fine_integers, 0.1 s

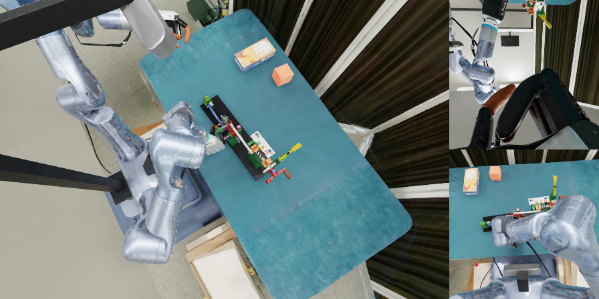R 320 46 165, 82 45 -35, 8 -70 -71, 15, tips -34 96 110, -57 111 137, -43 77 79, -57 76 66, -73 78 56. L 332 305 402, 11 -99 -3, 99 11 1, 24, tips 13 95 118, 35 122 141, 30 83 80, 44 81 69, 59 84 56. Camera 197 -224 1051, 12 20 -97, 87 -50 0
32039,4640,16455,-20851,3732,-11462,1514,-3400,9609,10990,-5743,11054,13740,-4263,7705,7873,-5692,7618,6614,-7256,7809,5641,33241,30511,40176,11527,12756,-11132,2422,1294,9461,11825,3480,12202,14096,2997,8345,7975,4444,8142,6928,5855,8427,5629

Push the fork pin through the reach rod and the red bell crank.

32071,4621,16461,-20854,3733,-11468,0,-3415,9597,11017,-5742,11049,13738,-4263,7705,7872,-5692,7618,6614,-7255,7810,5640,33249,30511,40176,11543,12746,-11143,2775,1285,9478,11797,3479,12149,14082,2997,8345,7974,4441,8143,6923,5854,8427,5628
